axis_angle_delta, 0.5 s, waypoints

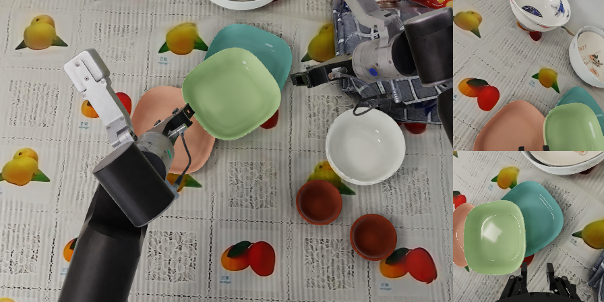R 555 -132 106, 22 50 -84, 52 -79 -33, 27. L 471 80 104, 59 -4 -81, 46 -80 38, 27. Camera 172 -17 981, 28 1 -96, 3 -100 0

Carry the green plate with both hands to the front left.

right position: -0.8 2.7 -1.5; rotation: 0.39 0.44 -0.81 6.4; gripper: 2.6
left position: 2.1 -2.2 -1.2; rotation: -0.36 -0.19 -0.91 2.2; gripper: 2.6
